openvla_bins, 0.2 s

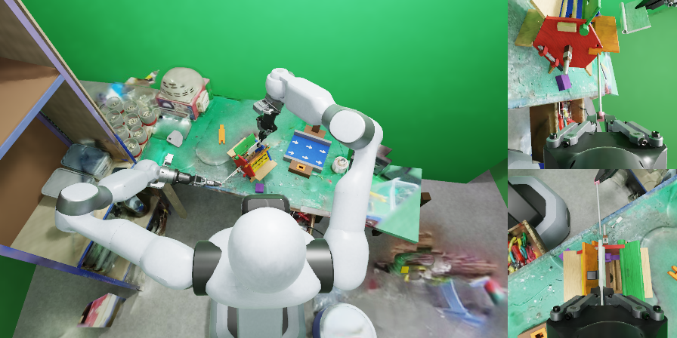R 30 -120 1202, -21 59 78, -69 -65 30, 4. L -149 67 1204, 95 19 25, 29 -21 -93, 11. Camera 1247, 1 -48 -88

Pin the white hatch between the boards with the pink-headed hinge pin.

125 133 136 126 124 124 0 134 124 132 128 130 128 0
